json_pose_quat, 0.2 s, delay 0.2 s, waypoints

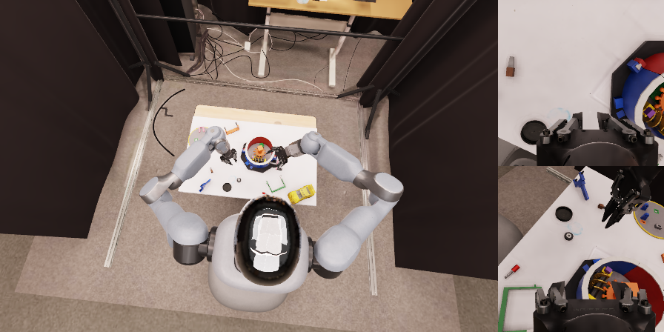R 452 -34 155, -6 57 -82, 88 42 24, 69. L 438 155 91, -8 -26 -96, 61 -78 16, 23. Camera -1 42 1400, 31 2 -95, 10 -99 1
{"right": {"position": [0.452, -0.034, 0.155], "rotation": [0.176, -0.479, -0.824, -0.246], "gripper": 0.069}, "left": {"position": [0.438, 0.155, 0.091], "rotation": [0.111, 0.939, 0.315, -0.079], "gripper": 0.023}}

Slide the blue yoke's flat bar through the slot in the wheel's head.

{"right": {"position": [0.445, -0.018, 0.174], "rotation": [0.160, -0.410, -0.857, -0.269], "gripper": 0.070}, "left": {"position": [0.426, 0.175, 0.089], "rotation": [0.094, 0.965, 0.235, -0.063], "gripper": 0.024}}
